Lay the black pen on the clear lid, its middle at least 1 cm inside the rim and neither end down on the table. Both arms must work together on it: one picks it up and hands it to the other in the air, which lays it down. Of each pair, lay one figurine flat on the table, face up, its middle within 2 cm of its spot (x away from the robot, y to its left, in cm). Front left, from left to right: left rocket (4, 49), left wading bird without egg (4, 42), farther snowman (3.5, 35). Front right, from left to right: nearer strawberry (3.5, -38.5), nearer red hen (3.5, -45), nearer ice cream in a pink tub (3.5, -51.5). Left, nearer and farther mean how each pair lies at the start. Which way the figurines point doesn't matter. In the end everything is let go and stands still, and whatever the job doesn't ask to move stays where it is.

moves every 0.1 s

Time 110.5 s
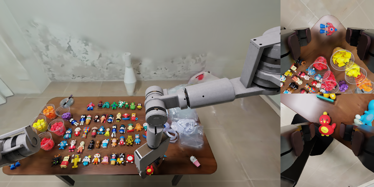C543 R512693311500600500584500554078e587552324 L324665324493599493430500572100e373618299 E500543

R500505500500500500505
R500505500e503512501
R500504500e504514501
R499504498
R500504499
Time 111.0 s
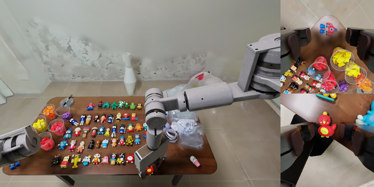C543 R512695311500600500584500555077e587557324 L324665324493599493430500572100e373618299 E500543

R500503499
R500502500500500500505
Re504510501
R501501500e504511501
R500501499
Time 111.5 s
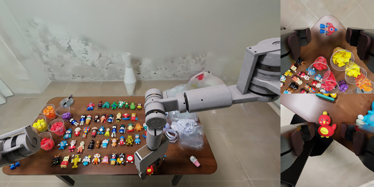C543 R512696311500600500584500555079e588559324 L324665324493599493430500572100e373618299 E500543

R500502500
R500500500
hold
R500500500
R500499500
hold
R500498500
R500498499
